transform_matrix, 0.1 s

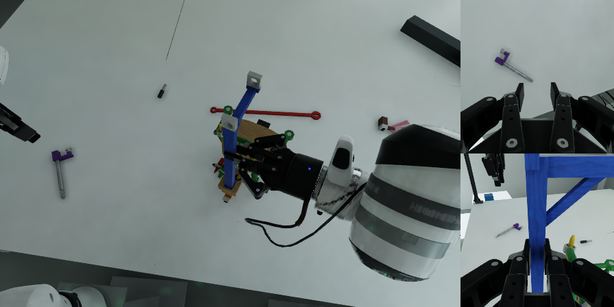R 358 29 327, 32 93 -18, 95 -32 1, 17. L 351 462 311, 6 5 -100, -43 -90 -8, 40. Camera 140 8 756, 45 5 -89, 14 -99 1
right matrix: 0.052 0.947 0.316 0.358 0.177 -0.321 0.931 0.029 0.983 0.008 -0.184 0.327; gripper: 0.017
left matrix: 0.900 -0.431 0.064 0.351 -0.434 -0.899 0.052 0.462 0.035 -0.075 -0.997 0.311; gripper: 0.040

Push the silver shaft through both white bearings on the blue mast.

right matrix: 0.052 0.948 0.315 0.358 0.178 -0.319 0.931 0.029 0.983 0.008 -0.185 0.327; gripper: 0.000
left matrix: 0.767 -0.631 0.118 0.329 -0.642 -0.758 0.117 0.487 0.015 -0.165 -0.986 0.297; gripper: 0.035
